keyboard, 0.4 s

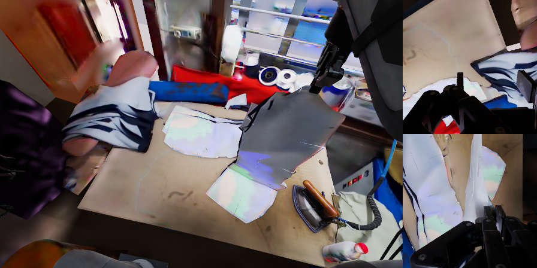R 266 313 360, -1 100 0, -34 0 -94, 9. L -551 539 264, 27 90 33, -77 0 64, 66. Camera 951, 0 81 58, 100 0 0

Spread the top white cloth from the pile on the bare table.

R> a4 f2 s19 q24 x9
